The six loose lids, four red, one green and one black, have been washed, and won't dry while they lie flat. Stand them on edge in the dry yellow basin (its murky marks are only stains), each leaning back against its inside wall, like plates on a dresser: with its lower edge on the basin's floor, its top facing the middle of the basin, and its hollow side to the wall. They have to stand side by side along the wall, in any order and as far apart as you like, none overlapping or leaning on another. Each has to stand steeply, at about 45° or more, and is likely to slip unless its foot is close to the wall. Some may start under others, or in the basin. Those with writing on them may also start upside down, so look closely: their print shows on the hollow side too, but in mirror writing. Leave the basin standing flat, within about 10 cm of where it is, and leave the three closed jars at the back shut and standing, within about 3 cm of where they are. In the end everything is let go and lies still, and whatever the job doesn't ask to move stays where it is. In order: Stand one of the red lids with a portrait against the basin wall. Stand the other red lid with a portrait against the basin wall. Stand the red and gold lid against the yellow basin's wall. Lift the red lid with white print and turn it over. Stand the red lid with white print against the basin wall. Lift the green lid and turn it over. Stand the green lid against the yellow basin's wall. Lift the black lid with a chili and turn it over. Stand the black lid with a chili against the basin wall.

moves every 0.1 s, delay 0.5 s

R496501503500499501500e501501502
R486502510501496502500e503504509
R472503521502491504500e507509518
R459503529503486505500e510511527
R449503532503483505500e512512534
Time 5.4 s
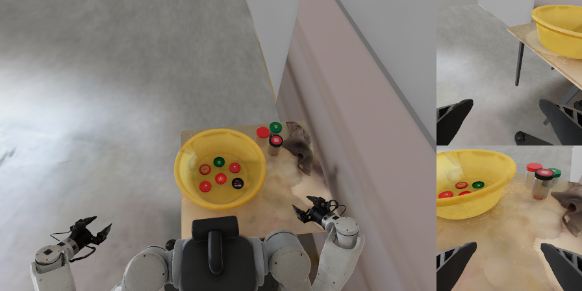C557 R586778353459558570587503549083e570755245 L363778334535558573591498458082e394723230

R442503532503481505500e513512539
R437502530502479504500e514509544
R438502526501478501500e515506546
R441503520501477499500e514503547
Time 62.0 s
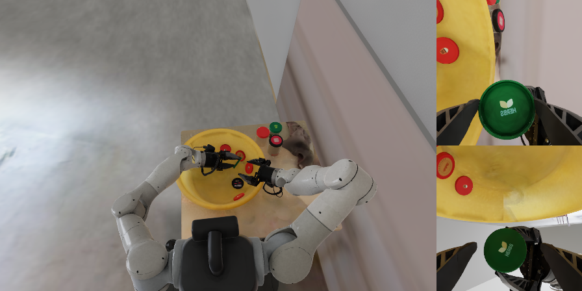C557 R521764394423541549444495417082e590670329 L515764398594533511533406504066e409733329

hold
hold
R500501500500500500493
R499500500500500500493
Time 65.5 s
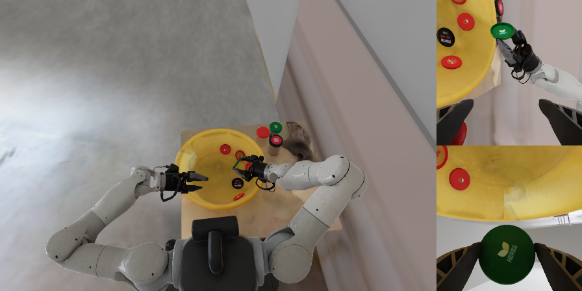C557 R515764399423542549444495417066e587671333 L478744361593534511534406504081e375709291

R498503500501498498490e496500503
R492513500503491492490e487500510
R483526500505482484490e473503520
R473538499506475478490e460506528
R464547497508469476490e449513532
R456553495510465475490e441521532
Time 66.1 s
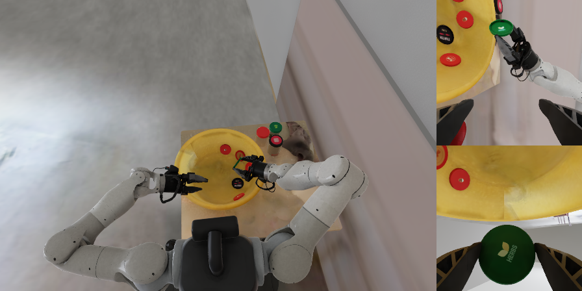C557 R515764399423542549445496417066e585671335 L478744360593534511534406504081e374708290

R447556492511464476490e436528528
R438554488512464479490e435534521
R433550483512466483490e437538513
R432542480511471488490e442537506
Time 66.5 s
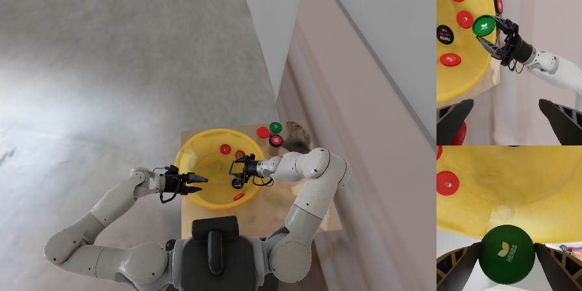C557 R505779398426562526479515403066e571674343 L478744360593534511534406504081e374708290

R437533480510476492490e451533500
R449523482508483496490e463526497
R468513488504490498490e479516497
R488505496501496499490e492507499
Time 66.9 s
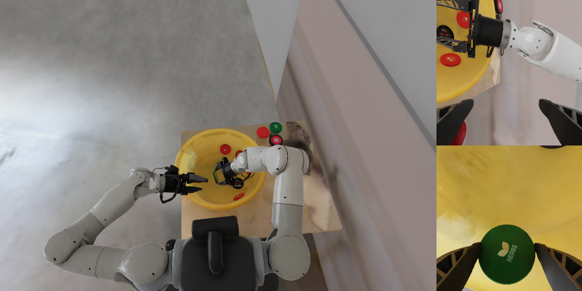C557 R481802394443582503537529412066e546685353 L478744360593534511534406504081e374708290

R498501501
hold
hold
hold
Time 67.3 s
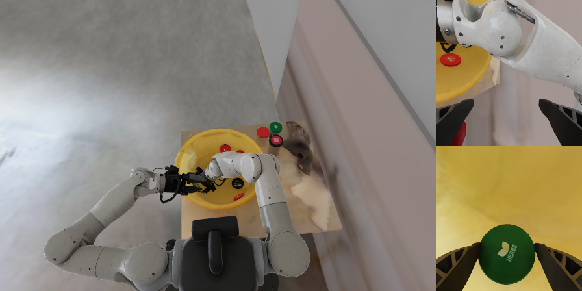C557 R460812387451587498562533429066e530696354 L478744360593534511534406504081e374708290

R500503499e499502500
R499507499e498506500
R499508499e498507500
R499504499e499504500
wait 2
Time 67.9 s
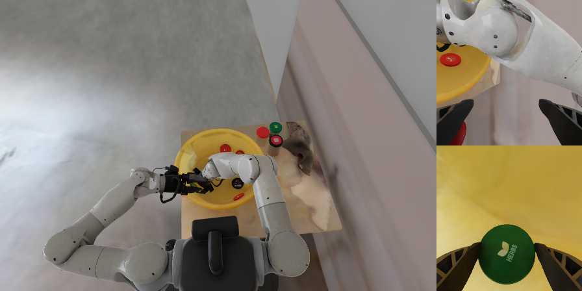C557 R459812388451587498562533429066e529698354 L478744360593534511534406504081e374708290

hold
hold
hold
R500501501500500500517
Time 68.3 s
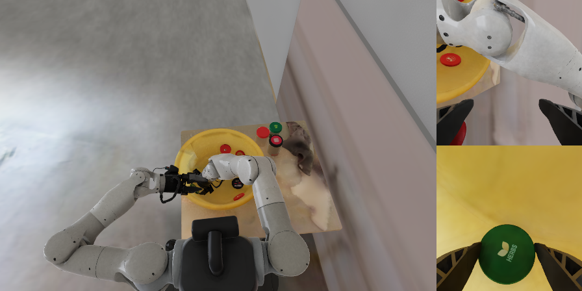C557 R459814387451587498562533429066e528699354 L478744360593534511534406504081e374708290

R500501501500500500517
R500501500500500500512
hold
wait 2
L500505501e500503501
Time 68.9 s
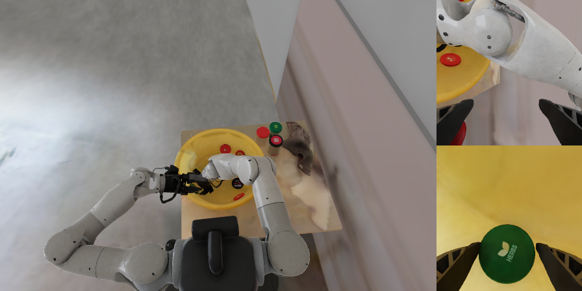C557 R459814388451587498562533429081e528699354 L478744360593534511534406504081e374708290

L500518502e501508503
L500531502e503515505
L500539501e504519504
L500537499e504518503
L500525498e503512501
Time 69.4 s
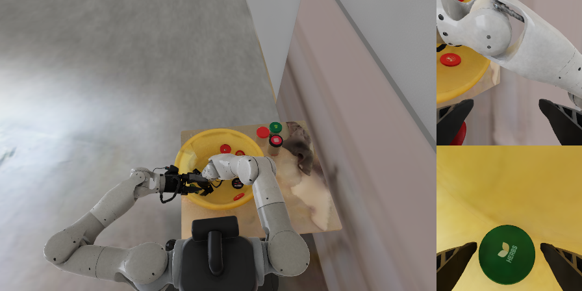C557 R459814388451587498562533429082e528699354 L478744360593534511534406504081e375710290

L500510500e501506501
hold
hold
hold
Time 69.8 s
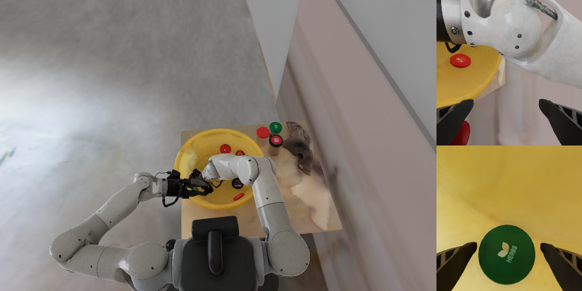C557 R459814388451587498562533429082e528699354 L478759360593534511534406503081e375715291

hold
R503500502501502497500e497495499
R511499508504505488500e490487496
R518496512507508482500e485480494
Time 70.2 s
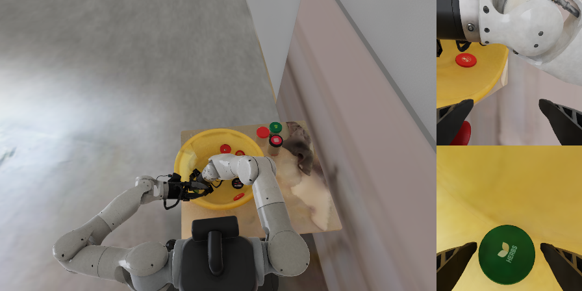C557 R459814388451587498562533429082e528699354 L478761360593534511534406504081e376717291

R515493511506506486500e487482494
R508495505502502494500e494491497
R503497503
R501499502
R501499502
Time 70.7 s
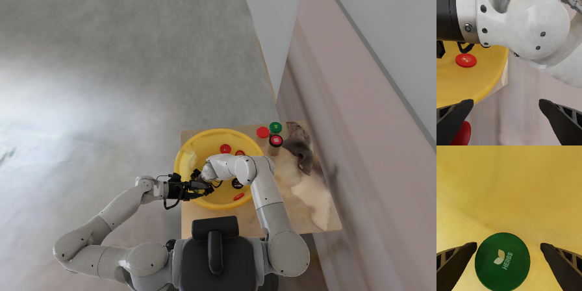C557 R463815390465593505561527426082e525696353 L478761360593534511534406504081e376717291

R501499502
hold
hold
hold
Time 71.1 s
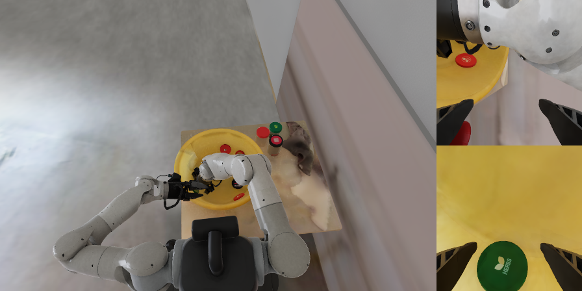C557 R465814391470595507561525425082e522691352 L478761360593534511534406504081e376717291

hold
R531506503503500490500e498493498
R601513512511498468500e494479495
R655501522517496452500e492470491
R634485521514498461500e494474492
R560487510506500483500e497487496
R512496502501500496500
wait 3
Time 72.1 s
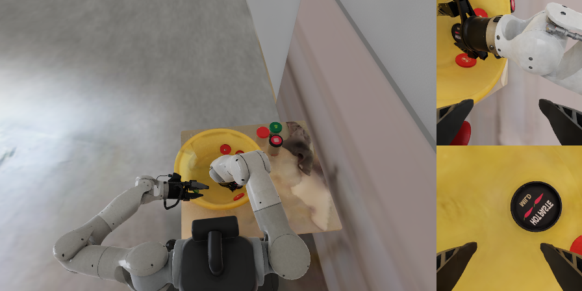C557 R514814396521595523570502429082e521685350 L478761360593534511534406504081e376717291

R500508502e498507501
R501523505e495521503
R502528503e495525503
R502516500e497514502
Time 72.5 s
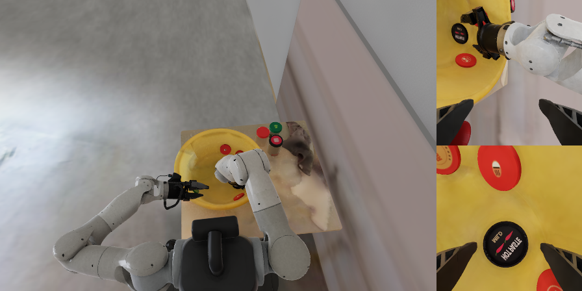C557 R517813396525594524570500429082e520685350 L478761360593534511534406504081e376717291

R501504500
hold
hold
hold
R499501500500500500493
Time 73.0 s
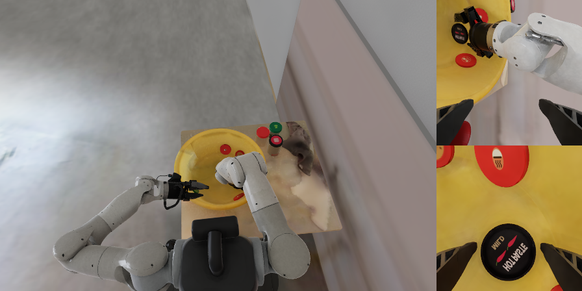C557 R518821398525594524571500429082e519690350 L478761360593534511534406504081e376717291

R499501499500500500493
R500501499500500500486
R501501499500500500486e507500503
R501501499500500500486e507500503
R500501498499500500486
R499501498499500500486
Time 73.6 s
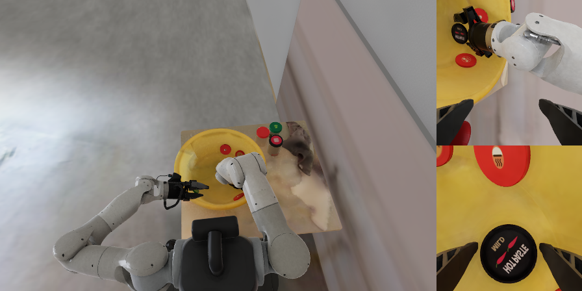C557 R518821398525594524571500429076e519690350 L478761360593534511534406504081e376717291

R500501498500500500493
R500501498500500500493
R500501499500500500493
hold
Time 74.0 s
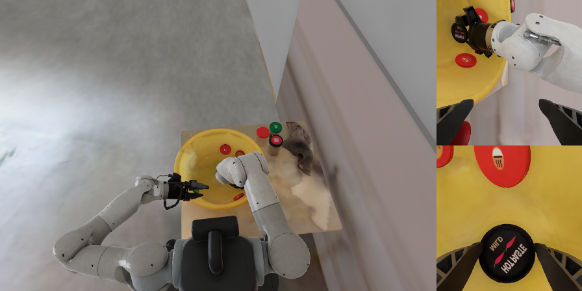C557 R518821398525594524571500429066e520690351 L478761360593534511534406504081e376717291

hold
hold
hold
hold
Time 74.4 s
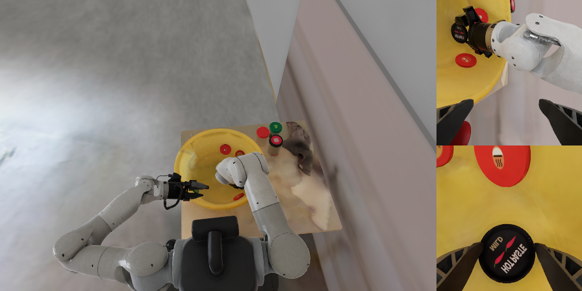C557 R518821398525594525571500429066e523689351 L478761360593534511534406504081e376717291

R505498496496505503490e508497502
R512489488488518510490e526488507
R513474482480530519490e546477509
R499454489478534529490e560471505
R484438500481530536490e563471499
R478434508487522535490e555476494
R485451511494512523490e536485494
R494477507498504509490e514494497
R498493502
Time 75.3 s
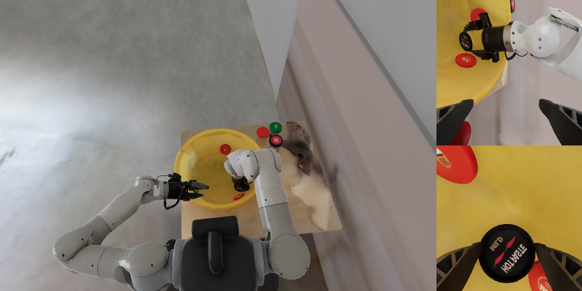C557 R520812390500600493540494409066e536684352 L478761360593534511534406504081e376717291

R499498501
R499498502
R499498502
R499498501
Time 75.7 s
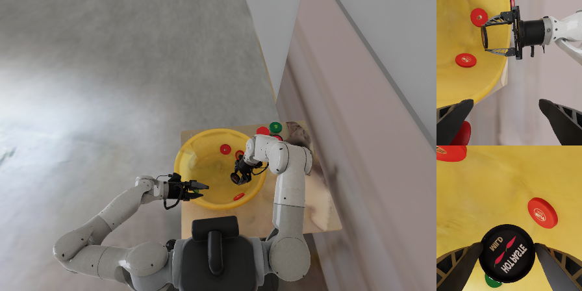C557 R514793392463592485522493403066e552677351 L478761360593534511534406504081e376717291

hold
hold
R501497495499502504490e506498499
R502493482494509512490e521497496
R505486470488518522490e540497491
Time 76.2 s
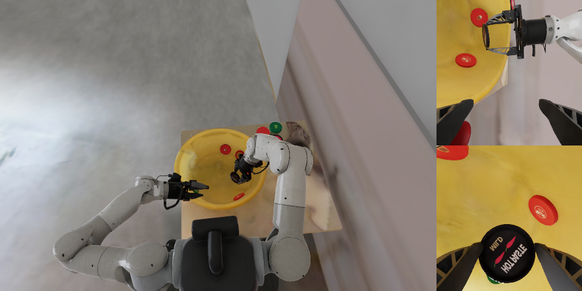C557 R514793393463592486522493403066e555677350 L478761360593534511534406504081e376717291

R503475465485526531490e554498485
R501463468485533537490e562500477
R500452478487538540490e564504471
R504449490490539539490e559508467
R510452498492536534490e549511467
R513463502494530526490e537510472
